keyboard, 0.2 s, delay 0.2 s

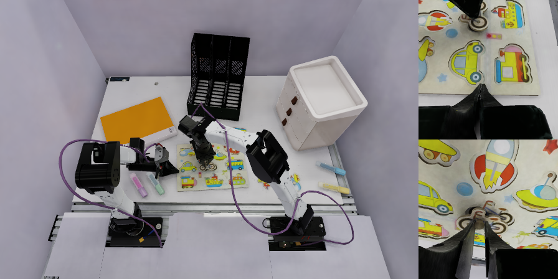R -35 923 427, -6 99 10, 95 2 32, 12. L -154 933 394, 96 29 6, 9 -11 -99, 0. Camera 957, -2 86 51, 100 2 0

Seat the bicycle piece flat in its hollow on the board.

R> x12 L> a1 w1
